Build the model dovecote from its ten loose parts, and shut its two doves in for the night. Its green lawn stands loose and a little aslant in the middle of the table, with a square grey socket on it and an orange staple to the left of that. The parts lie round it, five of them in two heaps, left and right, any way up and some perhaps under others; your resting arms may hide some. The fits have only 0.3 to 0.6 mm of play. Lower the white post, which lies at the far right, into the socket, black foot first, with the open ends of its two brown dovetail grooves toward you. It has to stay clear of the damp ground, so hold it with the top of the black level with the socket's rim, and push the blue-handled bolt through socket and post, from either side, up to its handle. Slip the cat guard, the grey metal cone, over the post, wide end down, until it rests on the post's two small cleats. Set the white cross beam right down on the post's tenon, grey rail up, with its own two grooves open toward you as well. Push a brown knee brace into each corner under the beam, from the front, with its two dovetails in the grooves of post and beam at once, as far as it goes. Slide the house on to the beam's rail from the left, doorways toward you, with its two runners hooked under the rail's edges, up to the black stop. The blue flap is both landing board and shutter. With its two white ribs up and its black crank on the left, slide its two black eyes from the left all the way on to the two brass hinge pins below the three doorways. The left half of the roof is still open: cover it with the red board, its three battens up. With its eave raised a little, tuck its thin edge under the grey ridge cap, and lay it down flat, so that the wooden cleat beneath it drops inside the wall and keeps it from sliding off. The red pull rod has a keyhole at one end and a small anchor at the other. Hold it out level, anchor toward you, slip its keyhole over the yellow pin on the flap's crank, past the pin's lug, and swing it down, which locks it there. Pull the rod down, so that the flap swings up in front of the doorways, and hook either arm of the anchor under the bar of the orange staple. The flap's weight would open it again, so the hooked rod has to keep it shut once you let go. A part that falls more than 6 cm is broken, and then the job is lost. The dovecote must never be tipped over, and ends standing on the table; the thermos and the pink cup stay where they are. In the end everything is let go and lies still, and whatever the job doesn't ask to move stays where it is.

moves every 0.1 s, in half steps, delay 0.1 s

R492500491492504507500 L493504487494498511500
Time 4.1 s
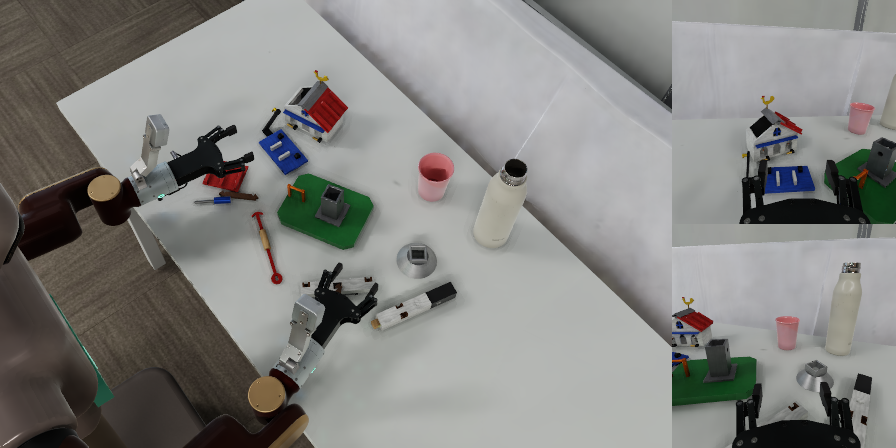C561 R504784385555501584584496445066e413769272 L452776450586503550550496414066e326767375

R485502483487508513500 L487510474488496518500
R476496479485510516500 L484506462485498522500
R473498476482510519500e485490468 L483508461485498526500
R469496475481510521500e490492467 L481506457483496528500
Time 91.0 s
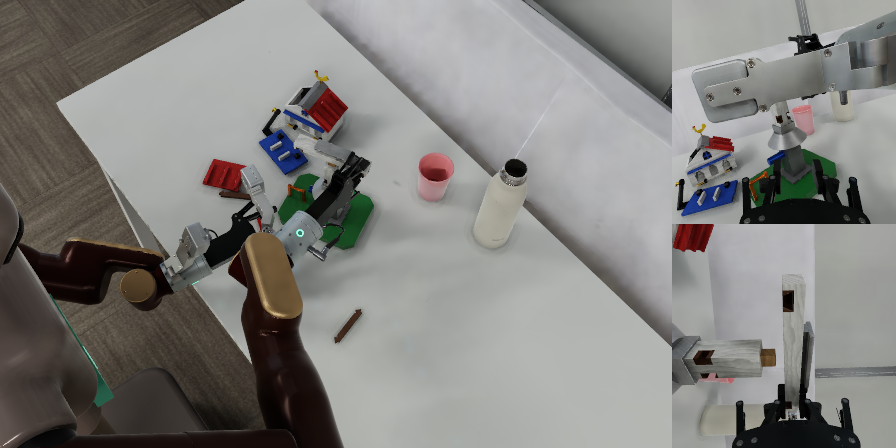C561 R507751421562500578501400500014e484729296 L471776408587495548548520415036e334769385

L505502522484500495500
L505500517485500496500
L507500513487502497500
L506500512488502496500
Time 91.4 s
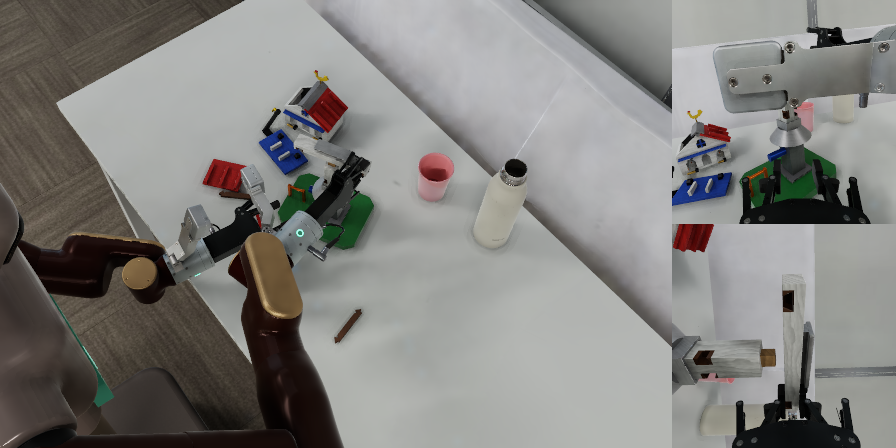C561 R507751421562500578501400500014e484729296 L472777412588499548548509413036e335769385

L504500514488500496500
L504504514488500498500
L504502511491500498500
L503498505
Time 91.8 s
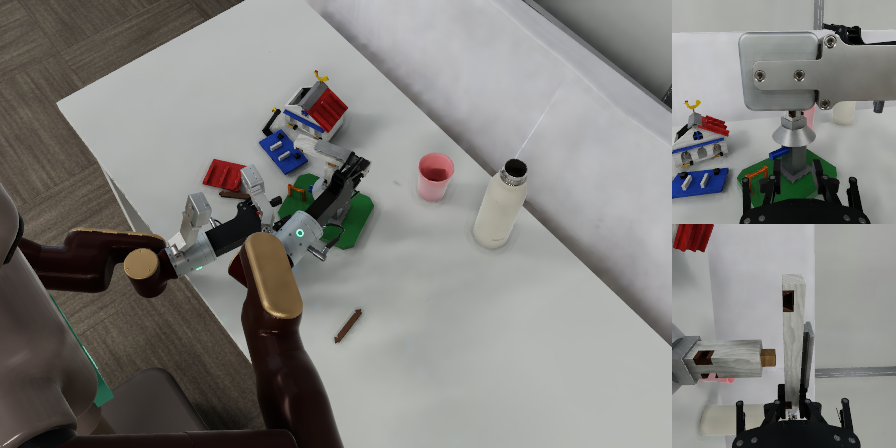C561 R507751421562500578501400500014e484729296 L472778415588501548548502412036e335769385

L503498500
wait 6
R500504500
R500508500
R500508500501500498490
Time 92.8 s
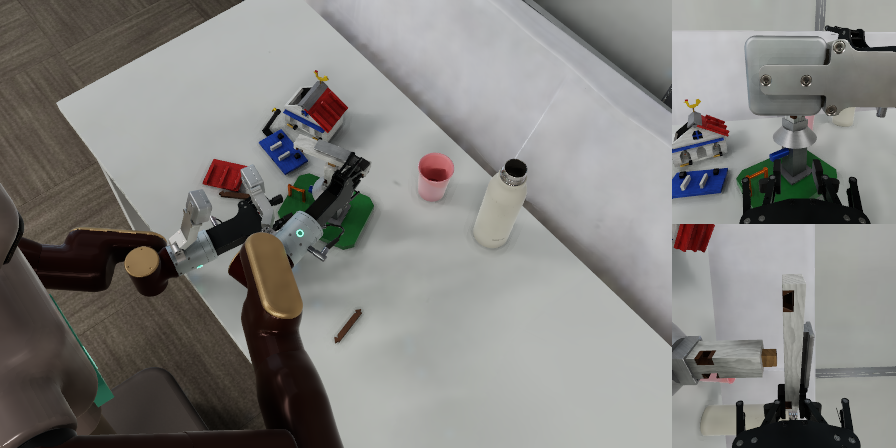C561 R507752421562501578501400500014e484729296 L473777415588500548548501412036e335769385

R500506500
R501508498
R500506500
R500506500
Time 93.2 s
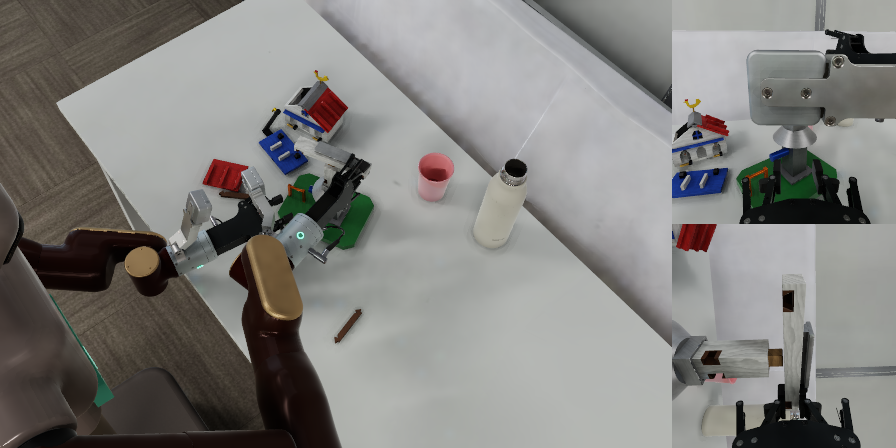C561 R507753421562500578501400499014e484730296 L473777415588500548548501412036e335769385

R500506500
R500510500
R500514500
R498516499
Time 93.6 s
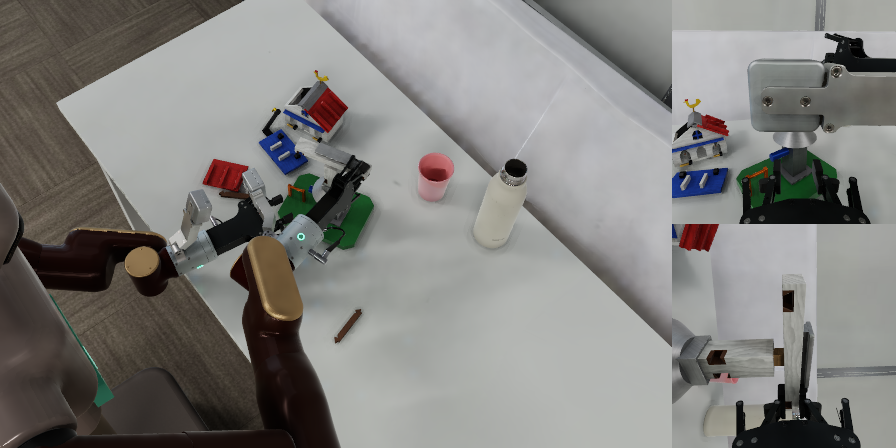C561 R507754421562500578501400499014e483731297 L473777415588500548548501412036e335769385

R498516499
R498510499
R500506500
hold
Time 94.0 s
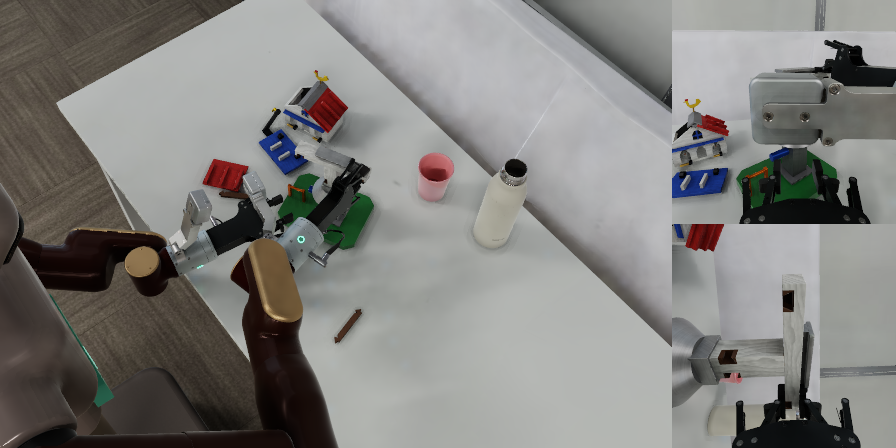C561 R507756421562499578501400499014e483732297 L473777415588500548548501412036e335769385

hold
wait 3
R498502499500500500514
R497502498500500500513
R497502498500500500511
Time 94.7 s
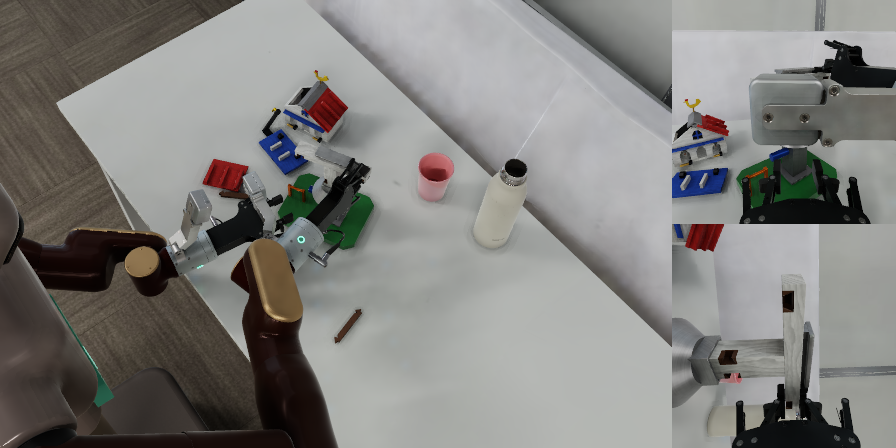C561 R507756421562499578501400499024e483732297 L473777415588500548548501412036e335769385

R498500496
hold
hold
hold
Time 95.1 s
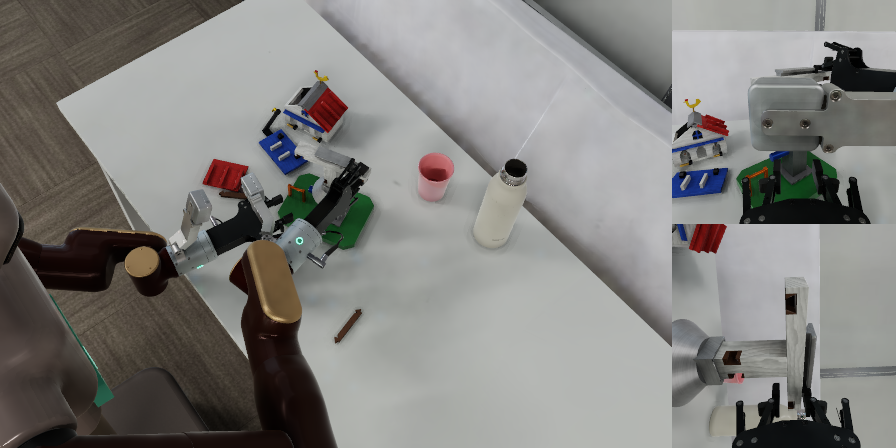C561 R506757421562499578500400499025e483732296 L473777415588500548548501412036e335769387

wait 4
R492498491 L502500501500512500500
R483498479 L505502504500522500500
R480504474499500504500 L503498512503524500500
R478508473499502507500 L505496509503526500500
R482512471500506513500 L506498512503530500500
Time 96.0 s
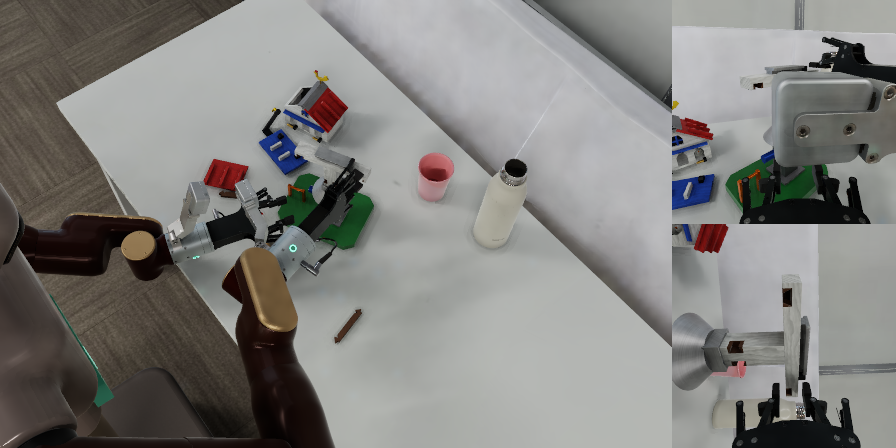C561 R503757416563501578502400499025e482733293 L474778414595501531531500405036e332766394

R485514468499510517500 L506500512501532498500
R492516468500514523500 L504502514503530500500
R495520471500516528500 L504504514503528500500
R500522472501518531500 L504504514502526501500
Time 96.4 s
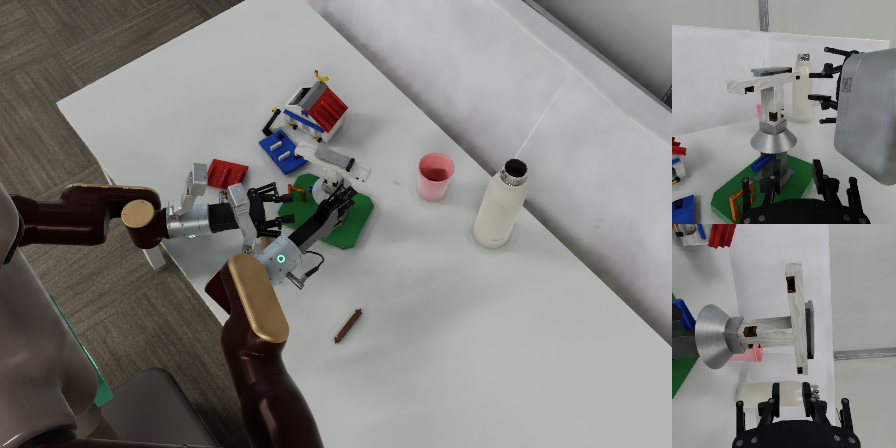C561 R501761409569512571518402499025e480737290 L476778415600499507507500400036e332763403

R498524470500520533500 L504504514502524501500
R497524472500520533500 L501500511503512500500
R496522476501518534500 L500500510
R497524475501518534500
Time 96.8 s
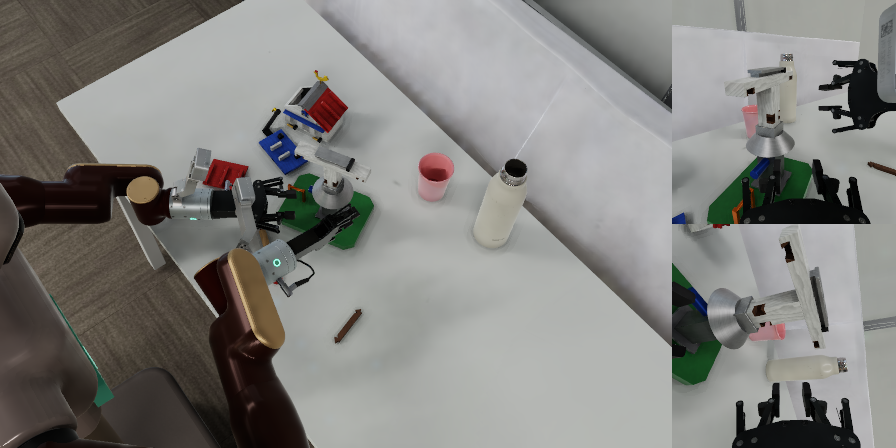C561 R501767402574530561540409496025e478741289 L476778417600499497497501400036e333761408

R498520473501520531500
R501514473499520530500e523464513
R504514472499518530500e513478506
R503514474500518528500
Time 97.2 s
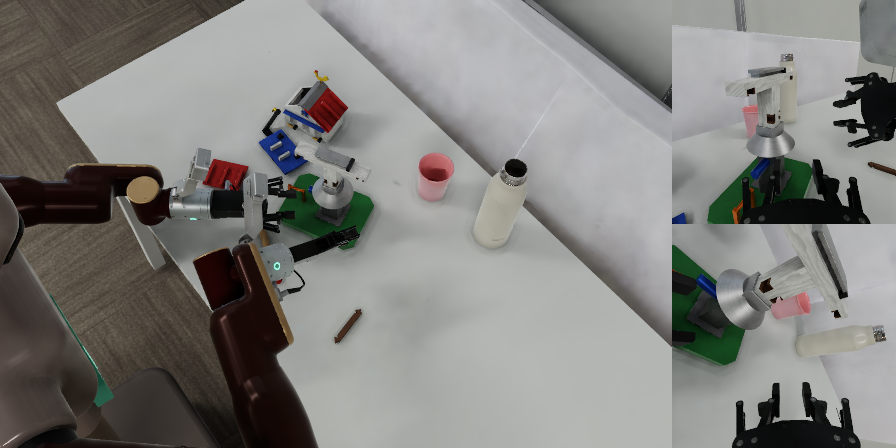C561 R500773396572548550560421490025e480738290 L476778417600500497497501400036e333761408

R504516472501520531500
R500522472501520531500
R501520473500520528500
R501524470498520532500e504494495
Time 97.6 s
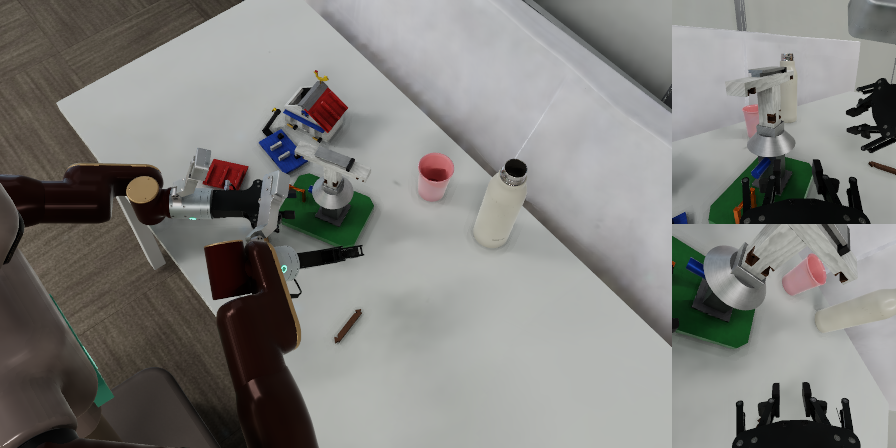C561 R500778390566564539574436481025e479739289 L476778417600500497497501400036e333761408

R502522471500520533500e509486495
R510516472500522528500
R508516473500520528500
R504522472501520531500e517472488
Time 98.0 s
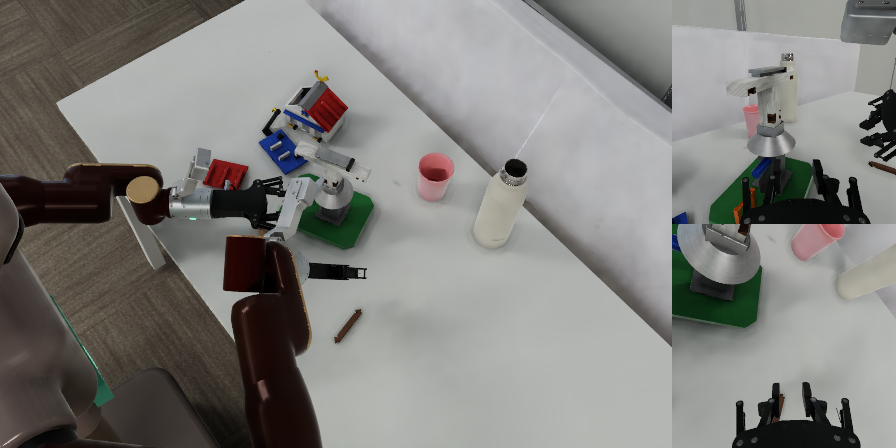C561 R499783384554579530584454470025e481737288 L476778417600500497497501400036e333761408

R505524468500522533500e524462486
R511518470498520529500
R507518472499520527500
R504518472499522530500e517466485
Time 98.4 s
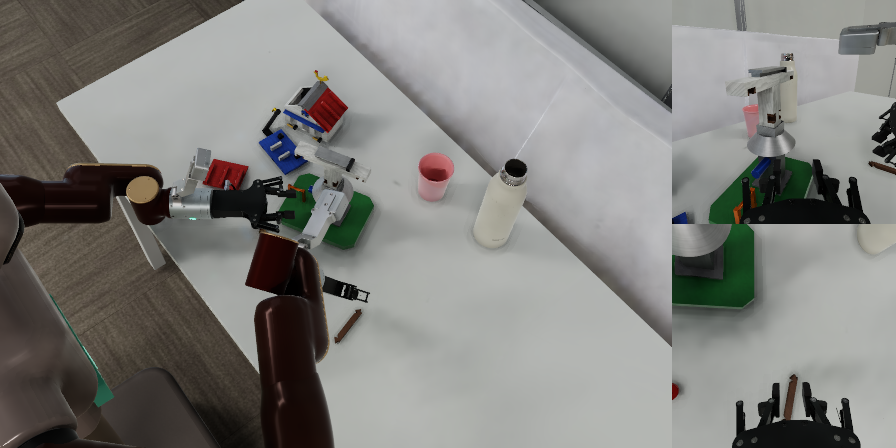C561 R499789377538590522587474458025e483732285 L476778417600500497497501400036e333761408

R505518474500520528500e521458483
R515508481499512514500
R507508485499510514500
R500510487499510517500
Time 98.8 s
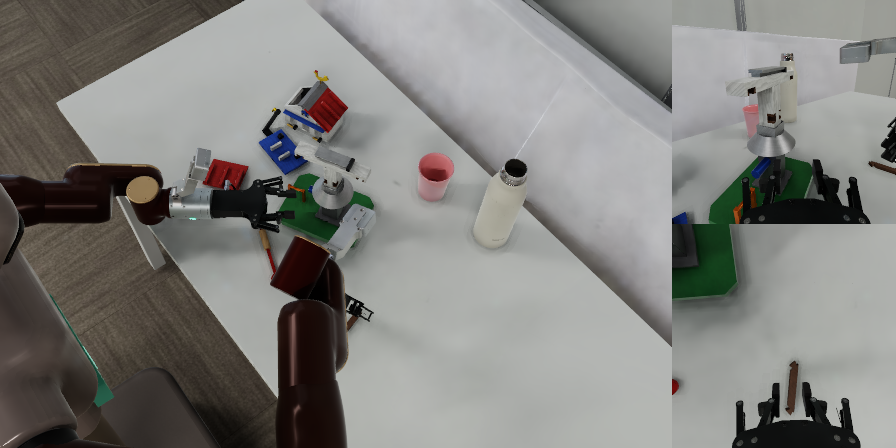C561 R498792373524595518585488449025e486727282 L476778417600500497497501400036e333761408

R506508487500510513500e515464491
R503504492501508508500e517456495
R509502489499506507500
R503506490500506510500
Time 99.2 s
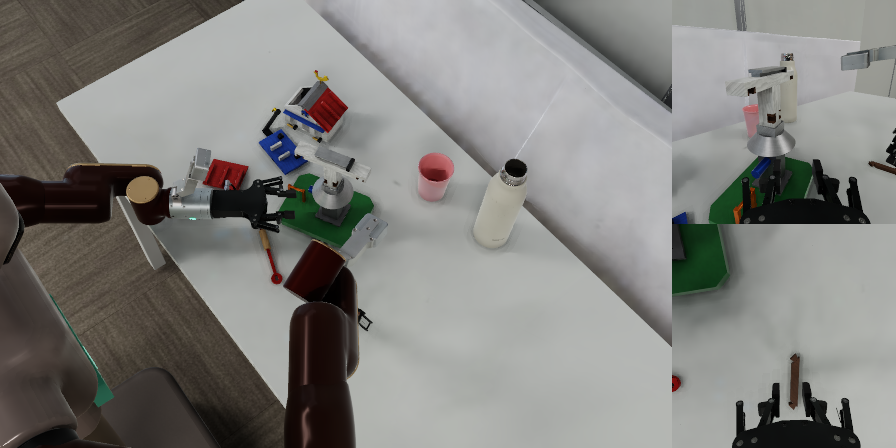C561 R499794370517597517583495445025e488723281 L476778417600500497497501400036e333761408

R504508488498508512500
R502506491500508513500e510472497
R504502495501506506500e508472499
R510496497
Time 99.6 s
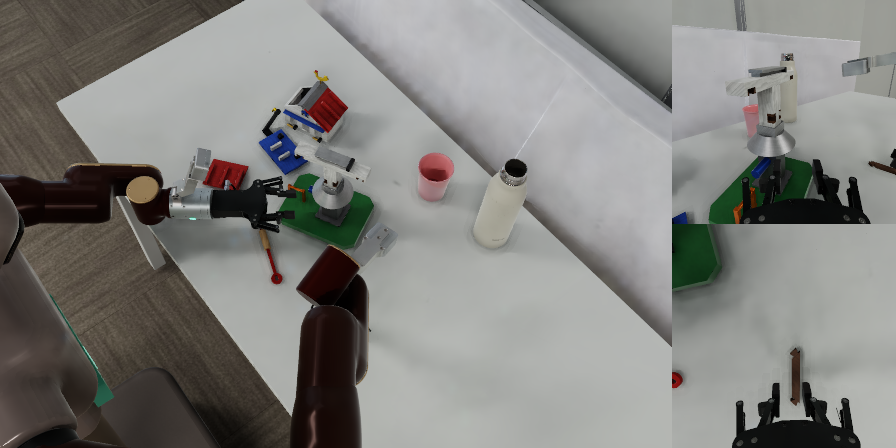C561 R499796368511598516580501441025e488720280 L476778417600500497497501400036e333761408

hold
hold
hold
R500510503
R502520504
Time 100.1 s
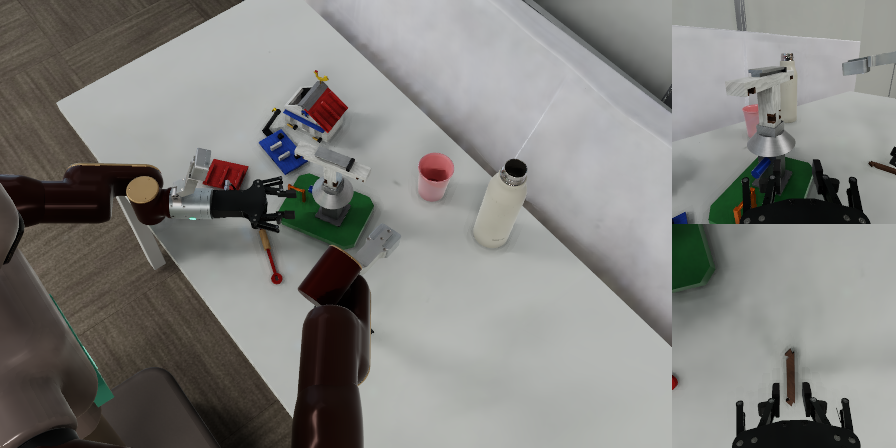C561 R499796368512598516580500440025e489719280 L476778417600500497497501400036e333761408

R502524501
R500518500
R499516502e503494505
R499516502e502492507
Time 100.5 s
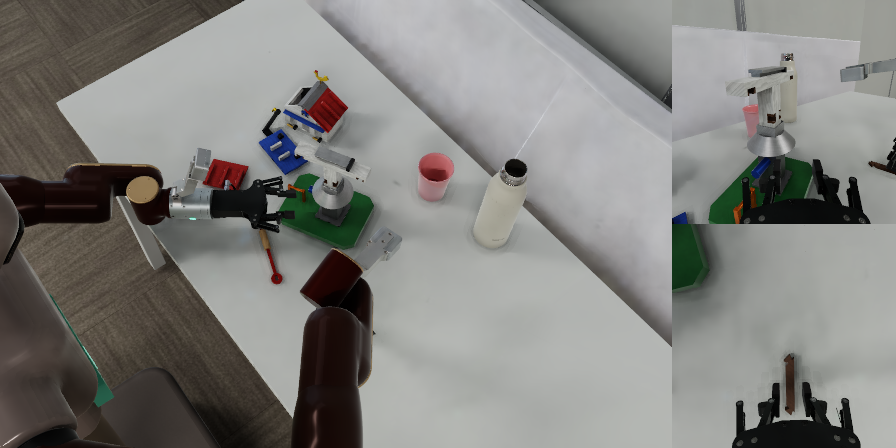C561 R499800369511598516580501440025e488720281 L476778417600500497497501400036e333761408

R503514502
R503510502
R500508503500500500493
R500508500500500500493
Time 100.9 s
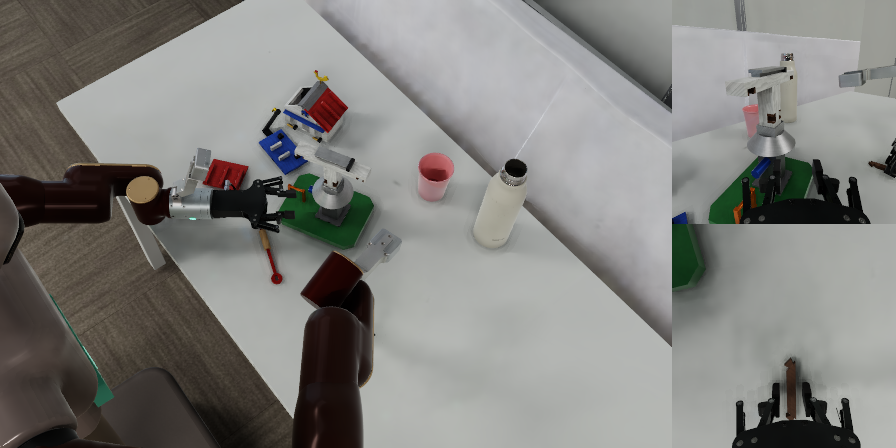C561 R500802369512598516580500440024e489720282 L476778417600500497497501400036e333761408

R499506502499500502491
R497504500499500502494
R497502500500500500482
R500502500500500500484
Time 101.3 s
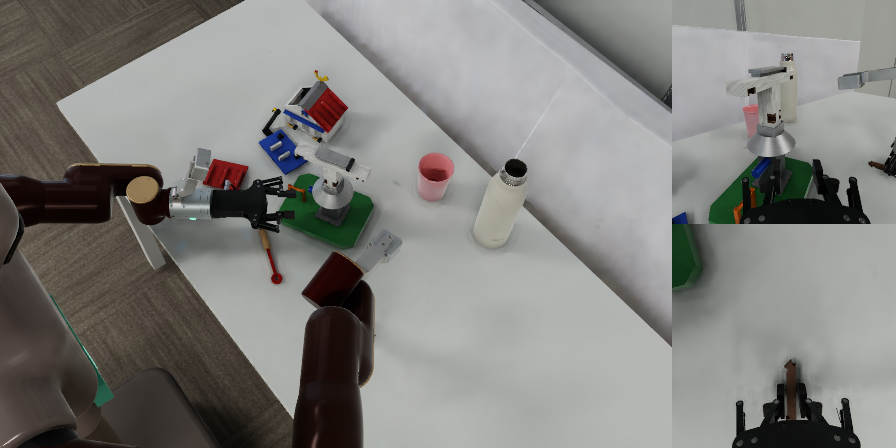C561 R500802369511598516580501440009e488720282 L476778417600500497497501400036e333761408

R500502500500500500491
R500502500500500500491
R498502499500500500491
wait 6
R499488502
R499476502502500501491
R501464511510502497491
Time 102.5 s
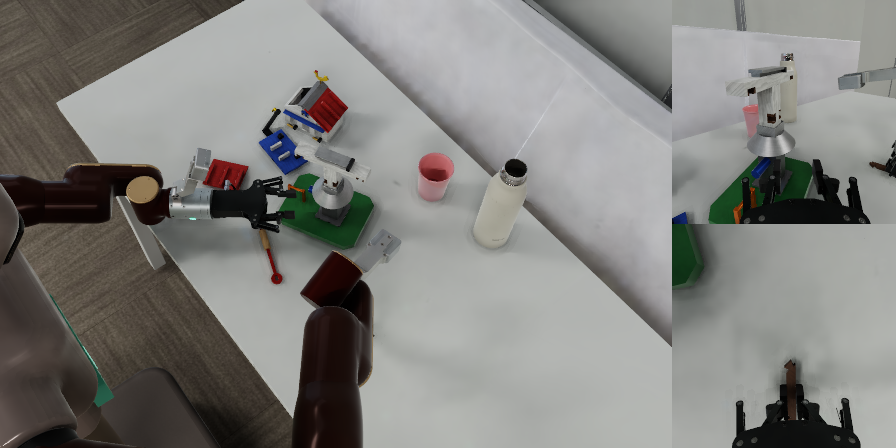C561 R499801369510598516580501441009e489720281 L476778417600500497497501400036e333761408

R505458517515504497491
R501458524524506496491
R504460531529510495491
R498468532531510496491
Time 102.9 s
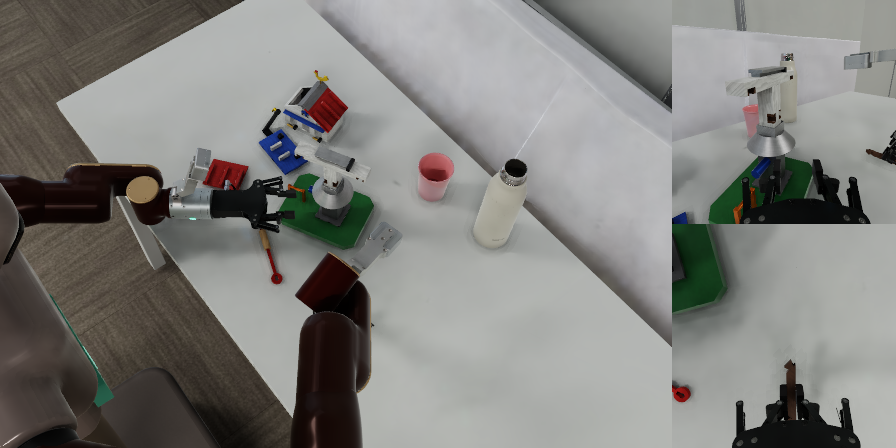C561 R499794374514594530577508437009e488719276 L476778417600500497497501400036e333761408

R498472532532508495491
R495472532535510495491
R494472533537512496491
R494472533537510496491
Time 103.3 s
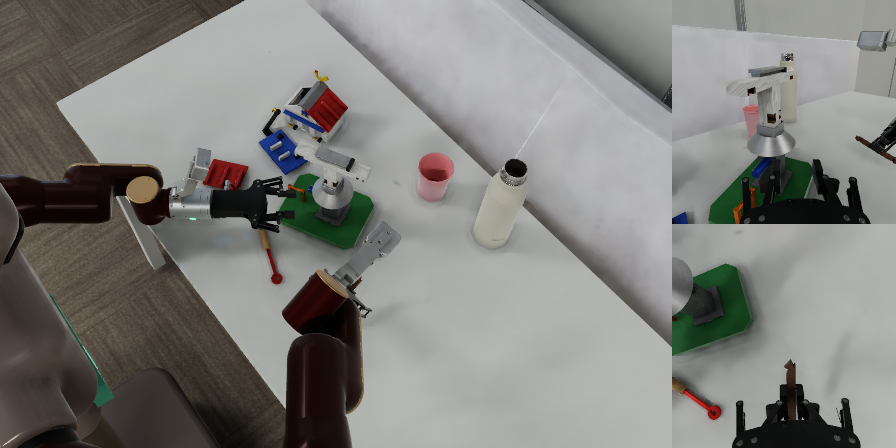C561 R499788381521583552573522435009e486721269 L476778417600500497497501400036e333761408

R497472533537510496491
R497472533537510496491
R494472533537510496491
R494472533535512495491
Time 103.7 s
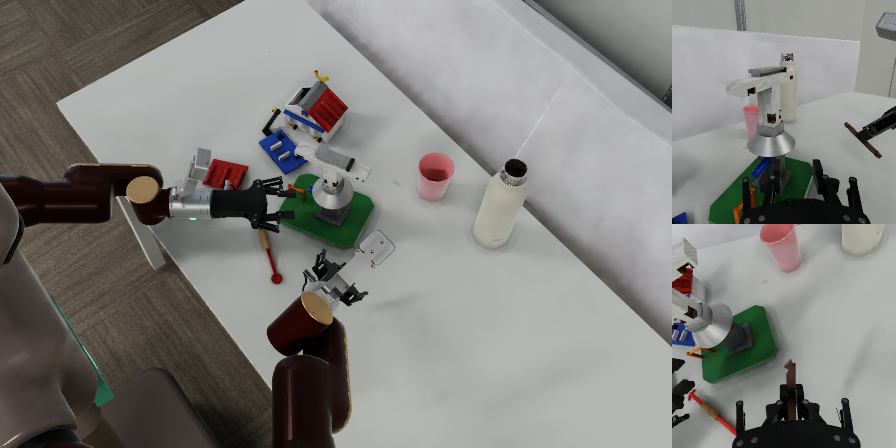C561 R499782389529565571569537438009e484725265 L476778417600500497497501400036e333761408

R495474532535512495491
R493474535537510496491
R493474535535510497491
R495474535535510497491e477548510
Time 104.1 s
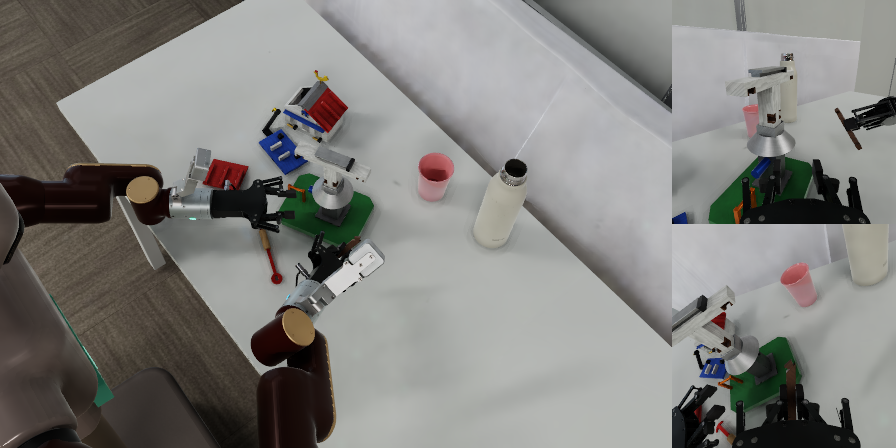C561 R498776396538543582566550444009e481732265 L476778417600500497497501400036e333761408

R495474535537510496491e475552516
R497478533537512496491
R495478535537512496491
R497478533534510496491
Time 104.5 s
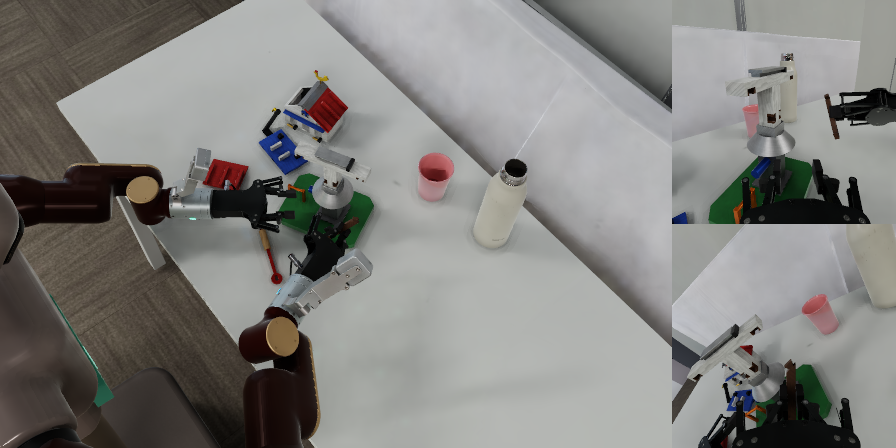C561 R497769403546517587565561454009e476741269 L476778417600500497497501400036e333761408

R498480532531510496491
R502478532531510496491
R500478536531510496491
R505484529522508497491
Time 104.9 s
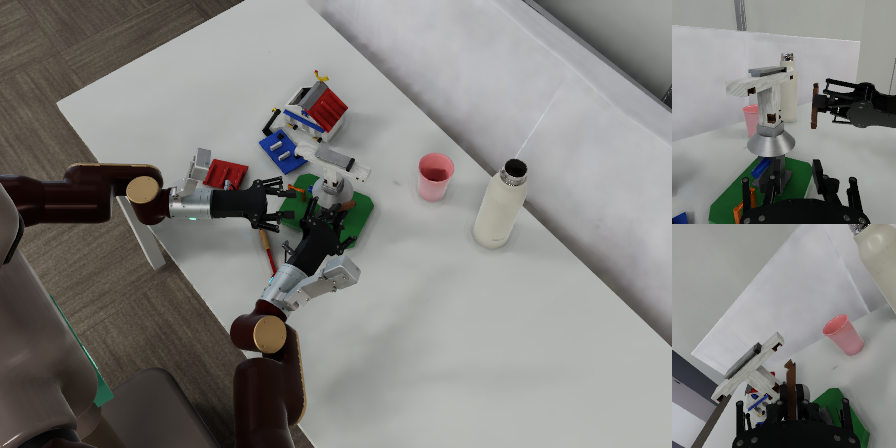C561 R497764410552495585564568465009e471748277 L476778417600500497497501400036e333761408

R505492522514504498491
R510492516510504500491
R507494513507504501491
R507494513
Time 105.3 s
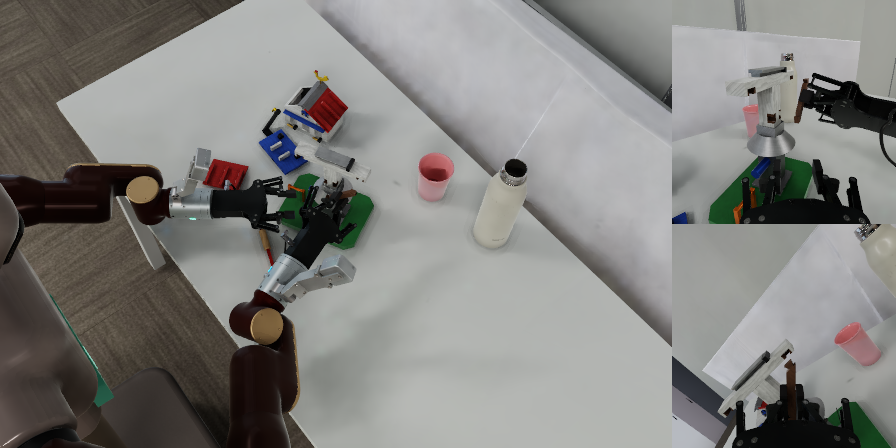C561 R497763414554488584563571469009e468752283 L476778417600500497497501400036e333761408

R508494512
R510492513503502500491
R510490513
R508492506
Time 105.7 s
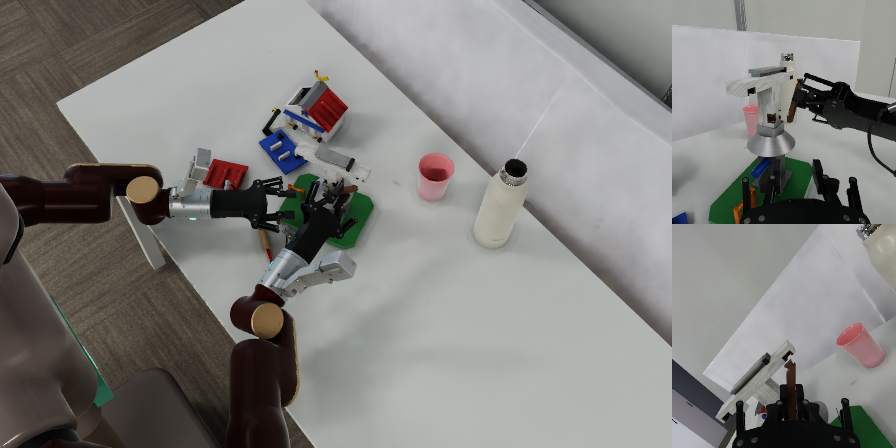C561 R498764416554488583563571469009e467753285 L476778417600500497497501400036e333761408

R508492503
R506494502
R506492502
R504492501
